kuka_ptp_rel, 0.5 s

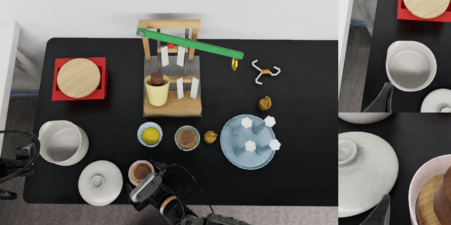R joints 75 131 -39 32 -54 -2, 193 71 61, 59 57 -57, 69 -72 0, 92. L joints 6 51 -46 -2 55 1, 229 314 327, 55 4 -84, 8 -100 0, 85. Camera 149 -6 859, 28 -1 -96, -2 -100 0

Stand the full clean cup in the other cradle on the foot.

R: PTP_REL {A1 -0.29, A2 -0.09, A3 0.03, A4 -0.62, A5 -0.09, A6 -0.02}
R: GRIP(59.3)
L: GRIP(85.8)
